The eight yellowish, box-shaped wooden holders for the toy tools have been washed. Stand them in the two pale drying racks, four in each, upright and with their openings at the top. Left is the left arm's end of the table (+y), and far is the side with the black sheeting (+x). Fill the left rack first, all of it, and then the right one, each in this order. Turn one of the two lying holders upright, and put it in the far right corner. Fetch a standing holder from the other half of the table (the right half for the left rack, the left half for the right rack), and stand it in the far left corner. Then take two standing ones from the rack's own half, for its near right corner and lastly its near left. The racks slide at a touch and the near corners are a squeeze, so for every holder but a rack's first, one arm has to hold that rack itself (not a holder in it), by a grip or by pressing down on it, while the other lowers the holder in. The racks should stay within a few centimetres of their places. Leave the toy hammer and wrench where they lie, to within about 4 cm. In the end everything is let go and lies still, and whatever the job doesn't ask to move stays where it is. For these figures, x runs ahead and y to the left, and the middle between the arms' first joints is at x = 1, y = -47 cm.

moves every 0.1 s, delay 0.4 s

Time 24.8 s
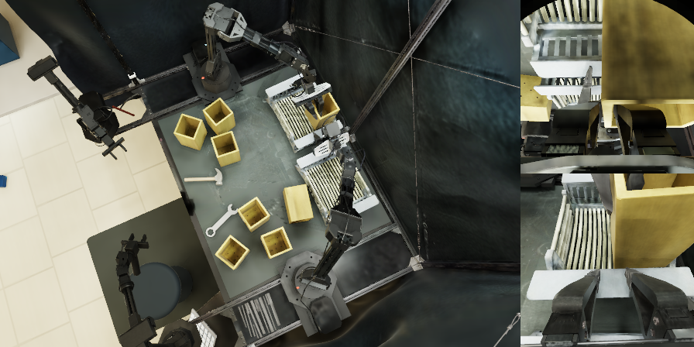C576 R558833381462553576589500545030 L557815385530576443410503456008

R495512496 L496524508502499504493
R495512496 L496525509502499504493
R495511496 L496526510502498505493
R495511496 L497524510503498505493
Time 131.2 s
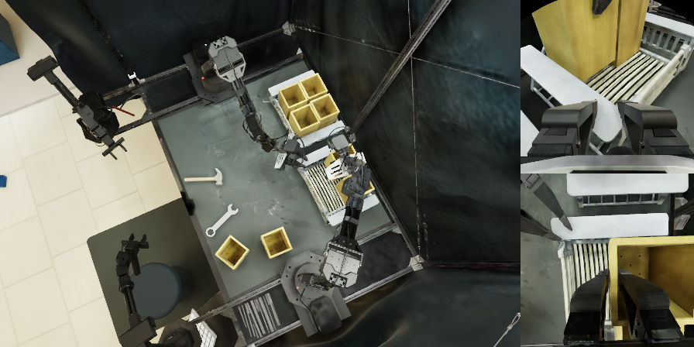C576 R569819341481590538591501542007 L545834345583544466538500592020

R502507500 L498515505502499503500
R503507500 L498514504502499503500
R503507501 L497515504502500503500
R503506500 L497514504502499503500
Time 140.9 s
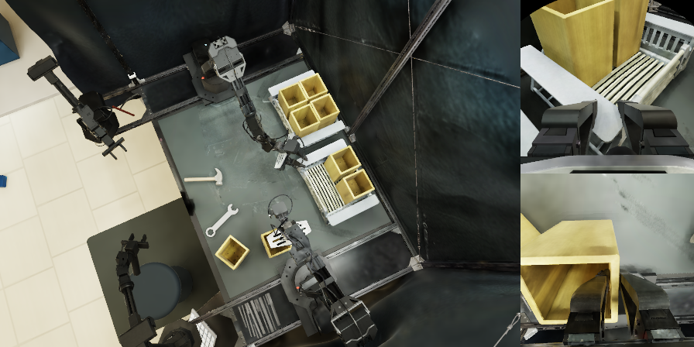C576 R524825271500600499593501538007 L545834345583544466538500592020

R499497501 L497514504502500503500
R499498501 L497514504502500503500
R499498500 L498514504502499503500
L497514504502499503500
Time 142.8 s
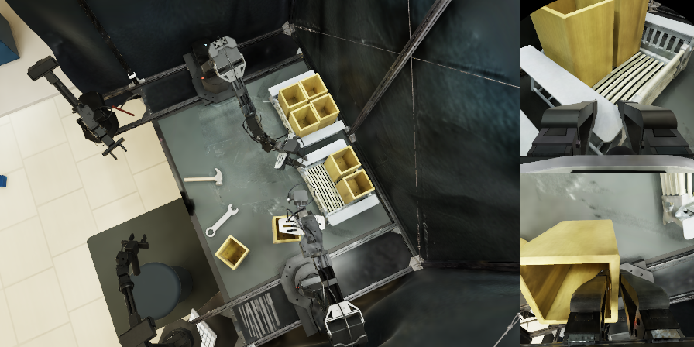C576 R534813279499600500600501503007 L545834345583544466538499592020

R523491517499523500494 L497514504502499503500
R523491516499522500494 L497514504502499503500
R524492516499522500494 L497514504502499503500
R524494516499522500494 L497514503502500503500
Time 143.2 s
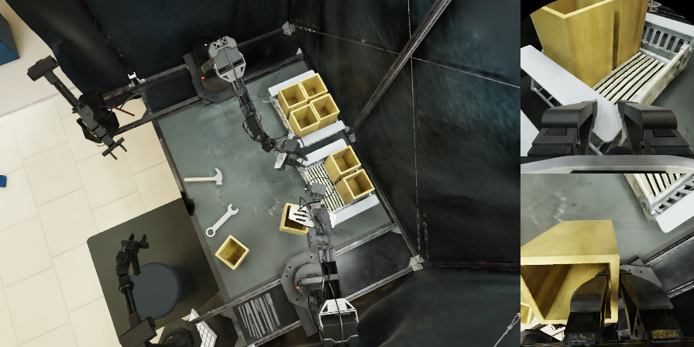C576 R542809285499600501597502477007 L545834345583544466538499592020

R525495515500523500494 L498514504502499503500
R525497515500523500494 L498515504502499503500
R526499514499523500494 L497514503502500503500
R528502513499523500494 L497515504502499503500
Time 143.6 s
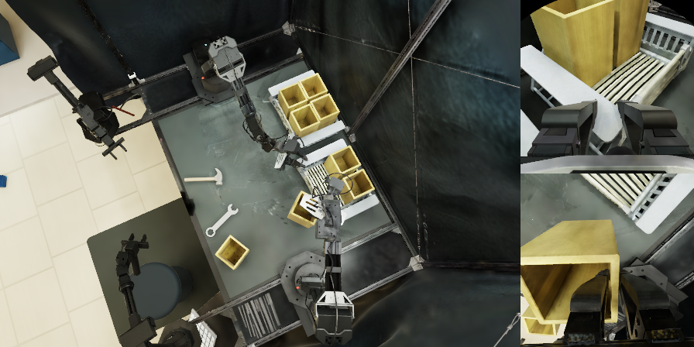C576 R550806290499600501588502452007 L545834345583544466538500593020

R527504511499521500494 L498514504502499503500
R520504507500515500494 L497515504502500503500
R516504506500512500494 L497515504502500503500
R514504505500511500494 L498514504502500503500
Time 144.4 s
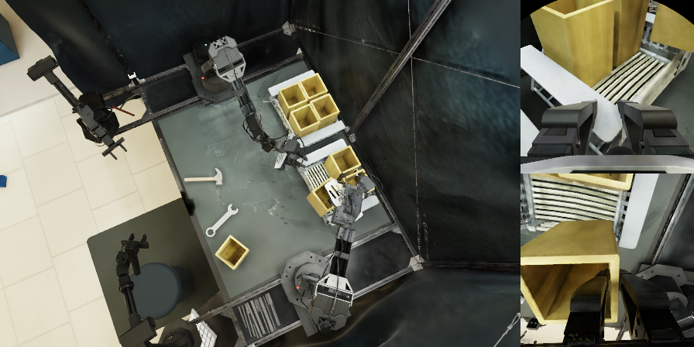C576 R565806298498600500557501418007 L545834345583544466538499593020

R508502502500506500494 L497514504502500503500
R509503502500507499494 L498515504502499503500
R510502503500507499494 L497514503502500503500
R508502502500505499494 L497515504502500503500
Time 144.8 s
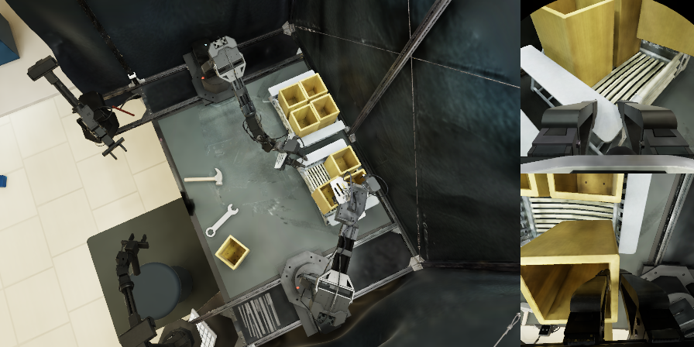C576 R569807299498600500550501413007 L545834345583544466538500593020

R506501501500503499494 L498514504502499503500
R503500500 L497515504502500503500
L497515504502500503500
R502500500 L497514504502500503500
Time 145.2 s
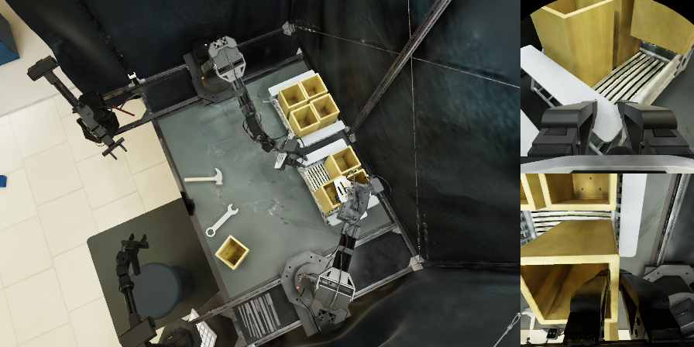C576 R571808300498600500544501410007 L545834345583544466538500593020

R502499500 L497514504502500503500
L497514504502500503500
L497514504502500503500
L497514504502500503500
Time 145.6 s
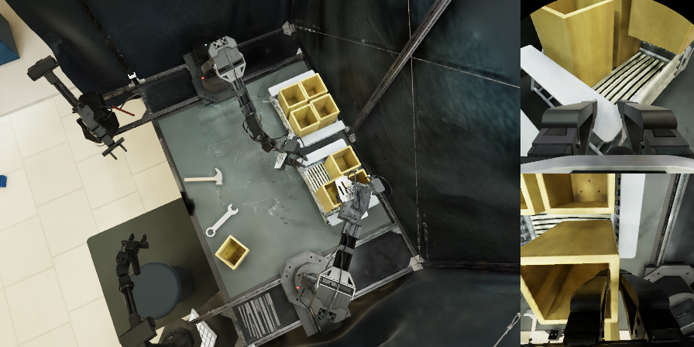C576 R572808300498600500543501410007 L545834345583544466538500593020

L497514504502500503500
L497514504502500503500
R503501501 L498514504502499503500
R505502501501500499494 L497514504502500503500
R508504501501501498494 L497515504502500503500
R507505501501500497494 L497514504502500503500
R506507500 L497514504502500503500
R505509499500499498494 L497514504502500503500
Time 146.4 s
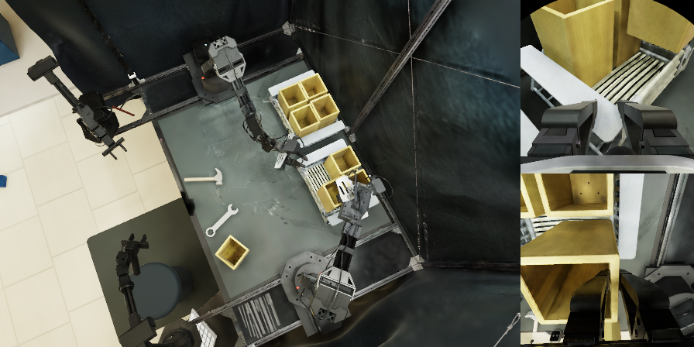C576 R573808300499600501542501409007 L545834345583544466538500593020

R504511499 L497514504502500503500
R505512498 L497515504502499503500
R504512498 L497514504502499503500
R504512497 L497514504502500503500
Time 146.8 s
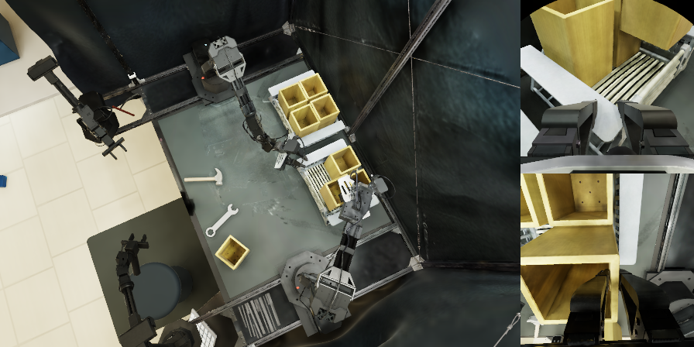C576 R575808301502600503542502409007 L545834345583544466538499592020

R503513497 L497514503502500503500
R503512496 L496514503502500503500
R503513496 L497514503502500503500
R502513496 L496514503502500503500
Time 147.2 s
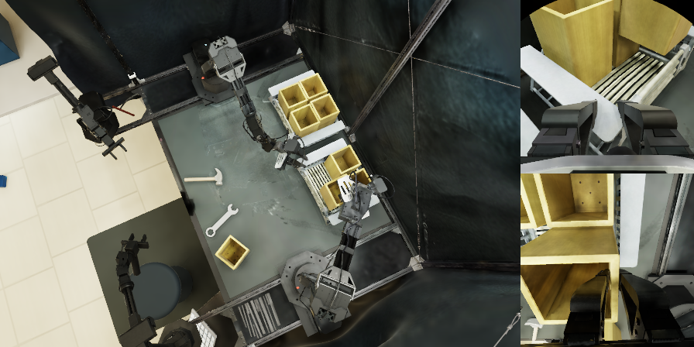C576 R575811302502600504543503410007 L545834345583544466538500593020

R502512497 L496514503502500503500
R502512497 L497514503502500503500
R503513496 L496514503502500503500
R502512496498501501494 L497514503502500503500
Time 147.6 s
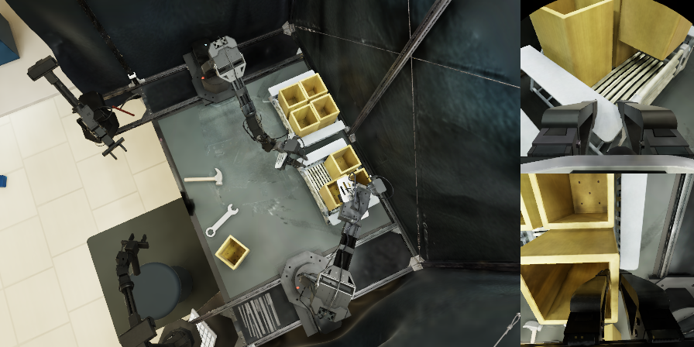C576 R575813302503600504543503410007 L545834345583544466538500593020

R502513496 L496514503502500503500
R502513496 L497514503502500503500
R502512496498501501494 L496515503502500503500
R501512496 L497514503502500503500
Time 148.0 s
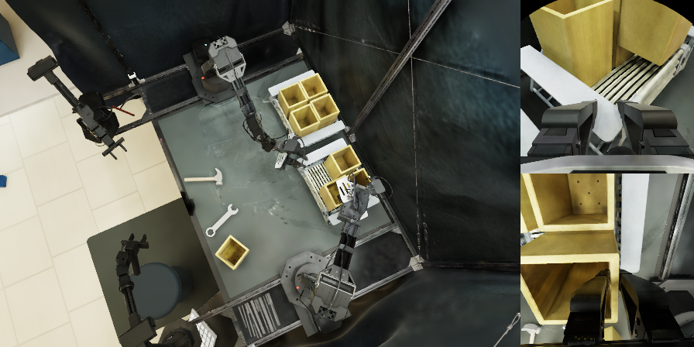C576 R575816302503600504543503410007 L545834345583544466538500593020

R501513496497501502494 L496515503502500503500
R502512496 L497514503502500503500
R501512496 L496515503502500503500
R501513496 L496514503502500503500
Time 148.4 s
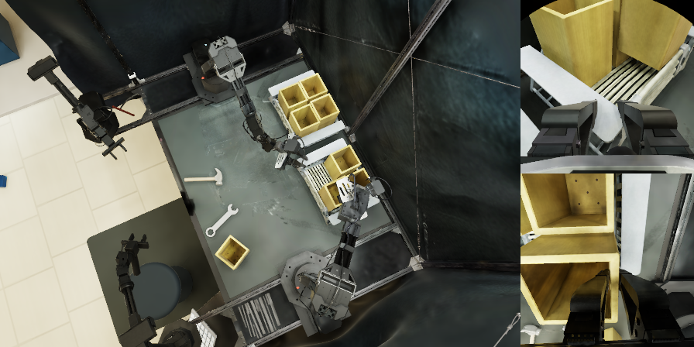C576 R576818302502600504542503409007 L545834345583544466538500593020

R501512496498500501494 L496515503502500503500
R501513495 L497514503502500503500
R501513495 L496515503502500503500
R500512496 L497514503502500503500
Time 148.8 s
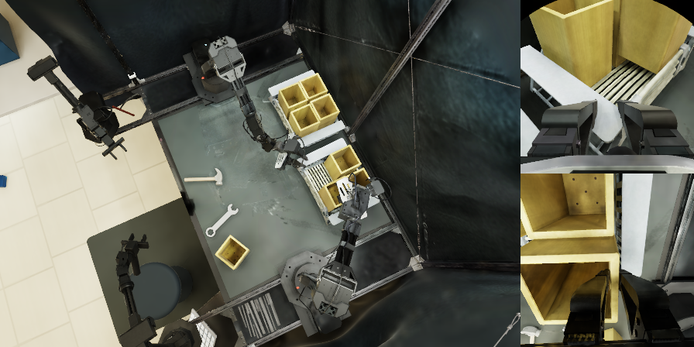C576 R576821302500600503542502409007 L545834345583544466538500593020

R500512495 L496515503502500503500
R500513495 L497514503502500503500
R500512496 L496515503502500503500
R500512495 L496515503502500503500
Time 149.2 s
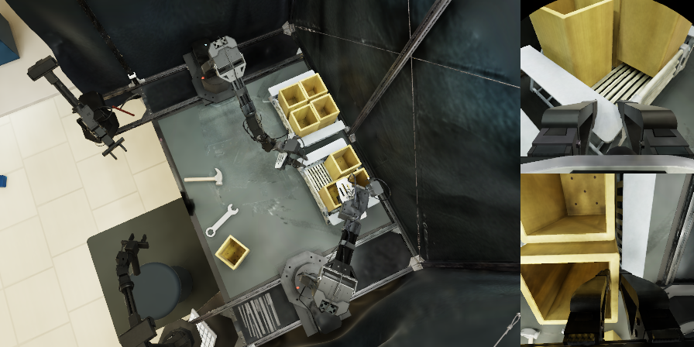C576 R576824302500600502542502409007 L545834345583544466538500593020

R500513495 L496515503502500503500
R500512495 L496515503502500503500
R499512495 L496515503502500503500
R500512496 L497514503502500503500
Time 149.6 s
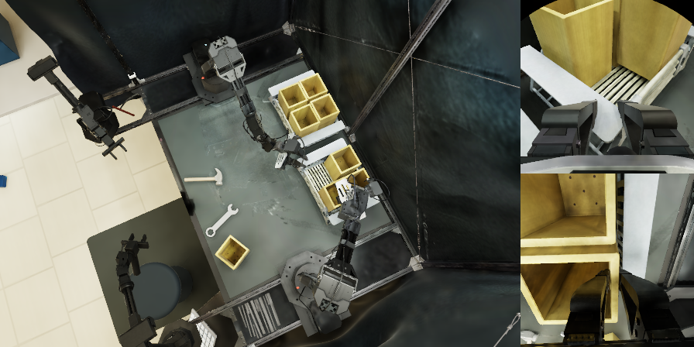C576 R576826302500600502542502409007 L545834345583544466538500593020

R500513495 L496515503502500503500
R499512496 L496515503502500503500
R500512495 L497514503502500503500
R500500500500500500494 L497514503502500503500
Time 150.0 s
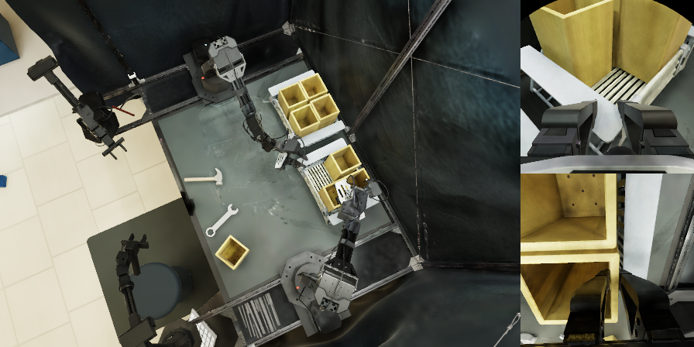C576 R576828302500600502542502409007 L545834345583544466538500593020

R500500500 L497514503502500503500
L496514502502500503500
L497514503502500503500
R501501500500500500514 L497514503502500503500
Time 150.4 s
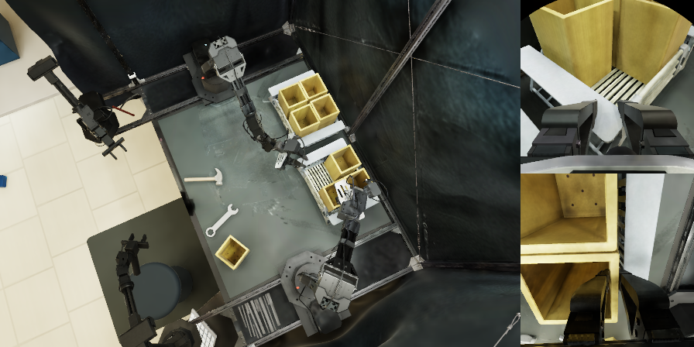C576 R576829302500600503542502409007 L545834345583544466538500593020

R501501500500500500512 L496515503502500503500
R500501499500500500509 L497514503502500503500
L497514503502500503500
R499490499499500500508 L496515503502500503500
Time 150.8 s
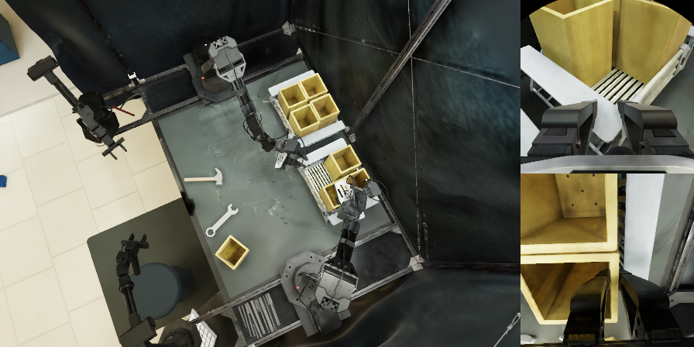C576 R576829302500600502542502409008 L545834345583544466538500593020

R499478499500500500508 L497514503502500503500
R499468499500500500505 L497514503502500503500
R499462499 L497514503502500503500
R492465496501497499514 L497514503502500503500
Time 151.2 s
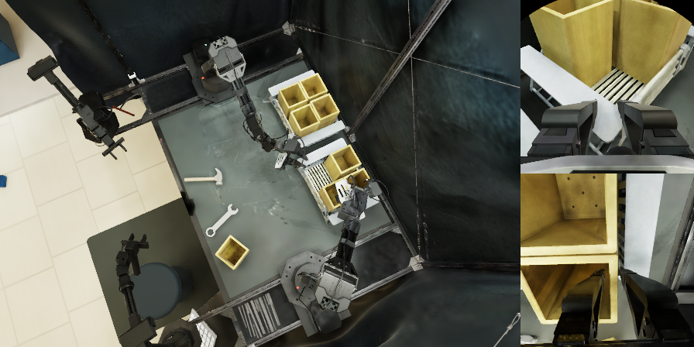C576 R577828302500600503542502409020 L545834345583544466538500593020

R485469493501495499514 L497514503502500503500
R473477490500493499508 L497514503502500503500
R466483487500492499500 L497514503502500503500
R462490484500492499500 L497514503502500503500
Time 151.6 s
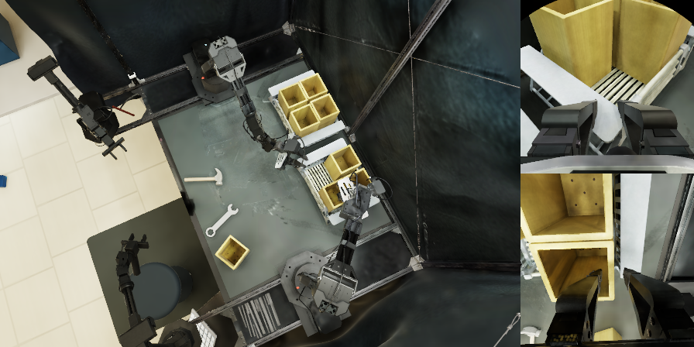C576 R576818302500600502542501409031 L545834345583544466538500593020

R461497480499493499500 L497514503502500503500
R461500479499494500500 L497514503502500503500
R461501479499493500500 L497514503502500503500
R461503478498493500500 L496515503502500503500
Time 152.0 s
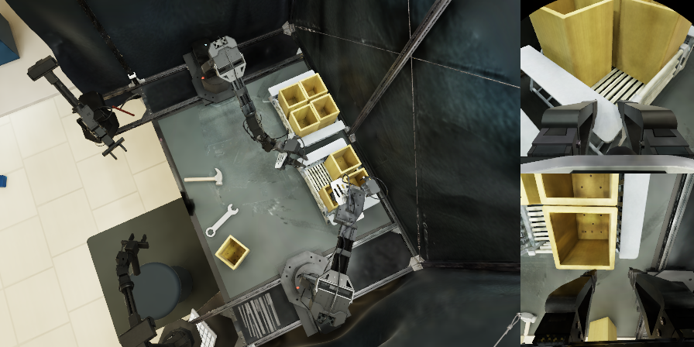C576 R568811299501600503548502412039 L545834345583544466538500593020

R461504478498494500500 L496514502502500503500
R462506477498494500500 L497514503502500503500
R462506478498494500500 L497514503502500503500
R463506477498493500500 L497514503502500503500
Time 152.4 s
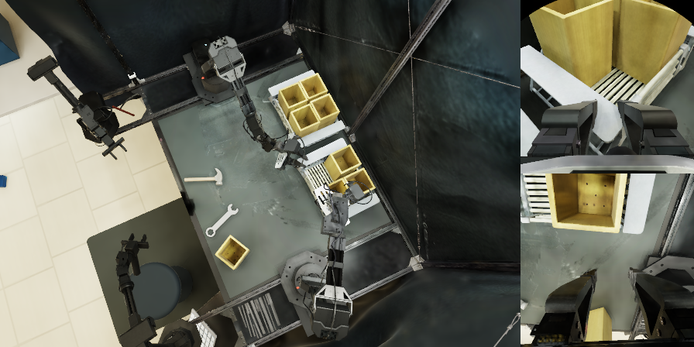C576 R555810293501600503553502415039 L545834345583544466538500593020

R463506477498493499500 L497514503502500503500
R463507477498494499500 L497514503502500503500
R464507477498494500500 L497514503502500503500
R465507477498494500500 L497514503502500503500
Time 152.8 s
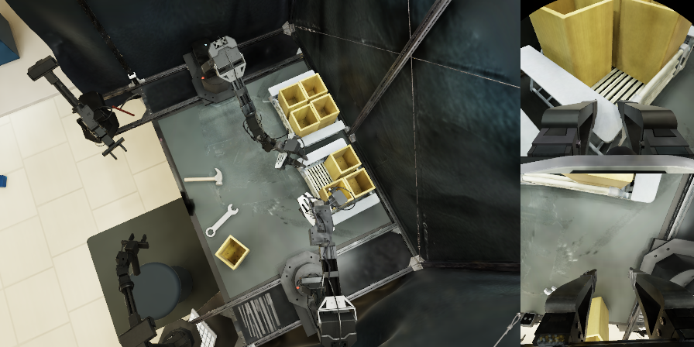C576 R542811287501600503558502419039 L545834345583544466538500593020

R465508476498494499500 L496514502502500503500
R465508476498493499500 L497514503502500503500
R465508476498493499500 L497514503502500503500
R466509476498494499500 L497514503502500503500
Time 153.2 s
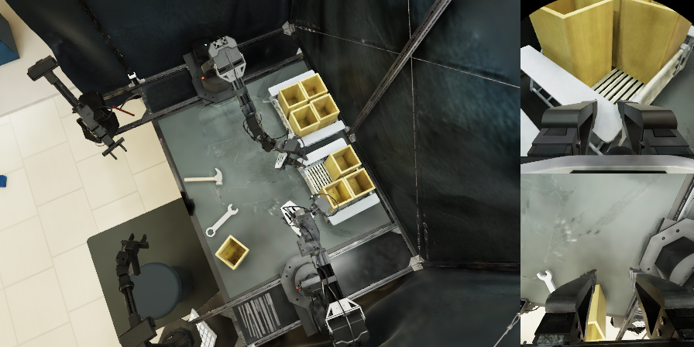C576 R529812280500600502563502422039 L545834345583544466538500593020

R467510476498494499500 L497514503502500503500
R466510476498493499500 L497514503502500503500
R467510476498493499500 L497514503502500503500
R466508476499493499500 L497514503502500503500
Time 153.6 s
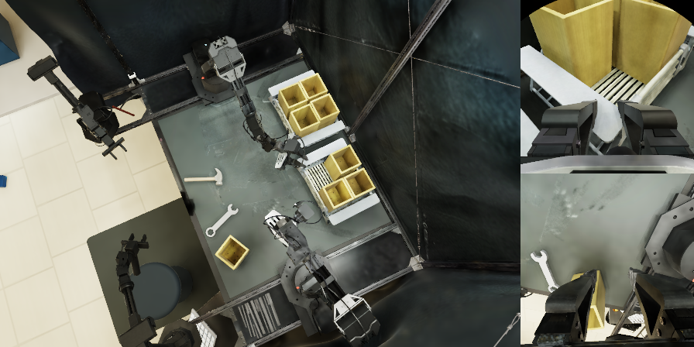C576 R516812273500600502567502426039 L545834345583544466538500593020

R466507477500494499500 L497514503502500503500
R466507477500494499500 L497514503502500503500
R469506480500495499500 L497514503502500503500
R477504485500496499500 L497514503502500503500
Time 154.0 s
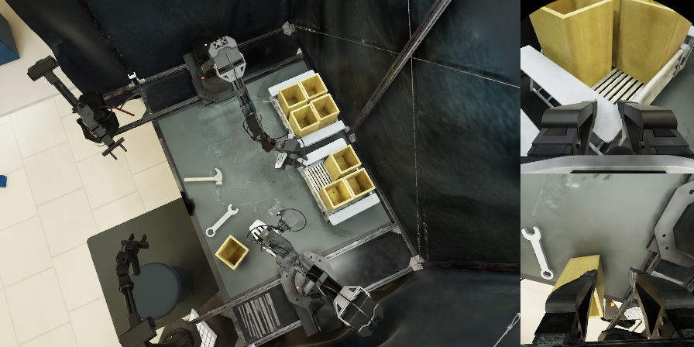C576 R504815265499600501572501431039 L545834345583544466538500593020

R481504488499497499500 L497514503502500503500
R484505489499497499500 L497514503502500503500
R485504489500497499500 L497514503502500503500
R488503490500497500500 L497514503502500503500
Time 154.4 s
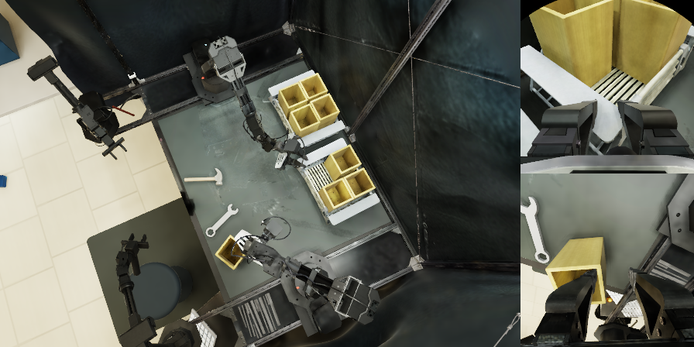C576 R493816258499600501576501435039 L545834345583544466538500593020

R491502493 L497514503502500503500
R493502495 L496515503502500503500
R493503494 L496514502502500503500
R493503493500498499500 L497514503502500503500
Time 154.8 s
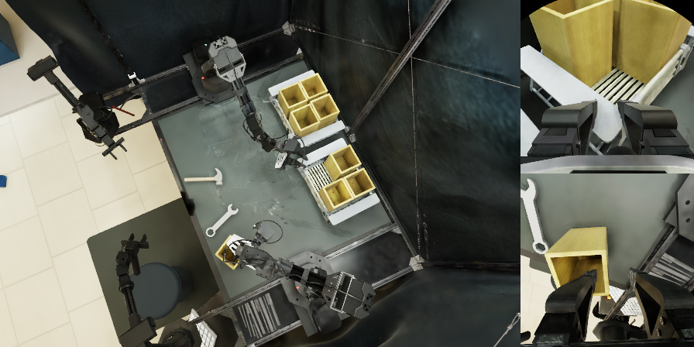C576 R487817255499600501577501436039 L545834345583544466538500593020

R492503493 L497514503502500503500
R492503493 L497514503502500503500
R495502495 L497514503502500503500
R498502497 L497514503502500503500
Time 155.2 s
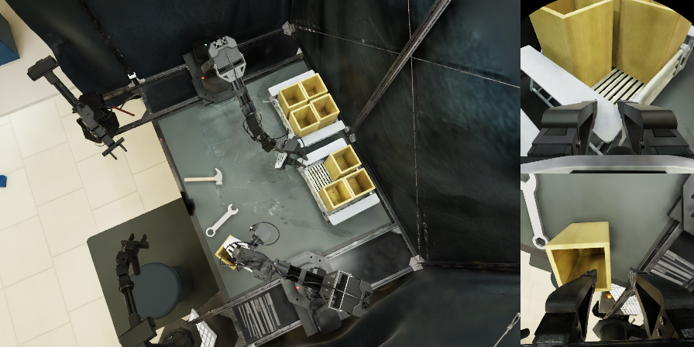C576 R484818253499600501578501437039 L545834345583544466538500593020

R500502499 L497514503502500503500
L497514503502500503500
R500501498 L497514503502500503500
R500501498 L497514503502500503500
